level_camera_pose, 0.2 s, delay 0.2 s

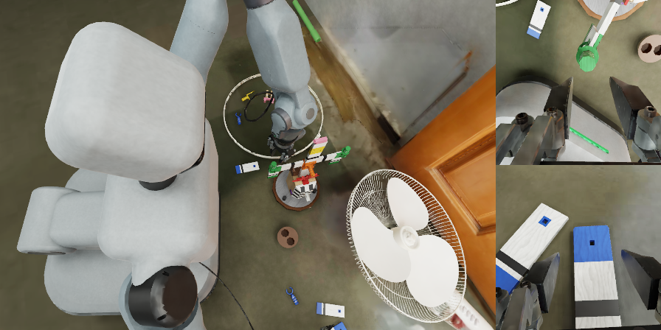R 342 1253 -191, 61 72 32, 46 0 -89, 58. L 96 871 380, -6 100 0, 65 4 -76, 33. Camera 1290, 0 93 38, 100 0 0
R585813202561572532546500411058 L524718345494600500565504424033

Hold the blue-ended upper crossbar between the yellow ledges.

R584816201562572532546500411058 L524718345494600500565504424034
